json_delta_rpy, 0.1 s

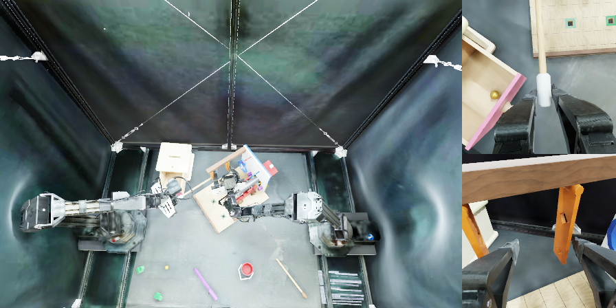R 256 24 139, 96 25 -15, 26 -97 0, 62. L 119 224 120, 33 -47 -82, -82 -58 0, 14. Camera -209 9 1248, 44 -1 -90, 2 -100 2

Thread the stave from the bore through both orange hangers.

{"right": {"position": {"x": -0.2, "y": 0.4, "z": -0.1}, "grip": 1.00}, "left": {"position": {"x": 1.0, "y": -1.8, "z": 0.5}, "grip": 0.00}}
